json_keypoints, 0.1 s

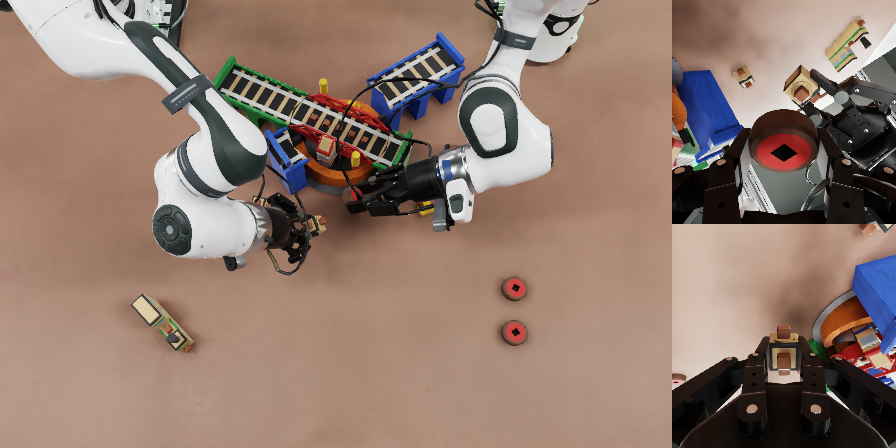R 544 -47 140, -30 46 -84, -93 -35 13, 32. L 502 47 185, 6 -89 -46, 83 -21 51, 52. Camera 859 22 1059, -33 -1 -94, 0 100 -1
{"right": {"points": [579.5, -102.4, 239.9, 568.1, -37.8, 136.2, 520.2, -55.8, 143.1]}, "left": {"points": [495.1, 153.6, 240.4, 532.1, 39.7, 203.6, 472.2, 54.8, 166.9]}}

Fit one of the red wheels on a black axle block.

{"right": {"points": [584.3, -90.6, 248.1, 555.7, -26.2, 150.4, 536.9, -33.3, 153.4]}, "left": {"points": [518.6, 133.2, 226.5, 542.7, 22.0, 185.4, 515.2, 25.8, 170.8]}}
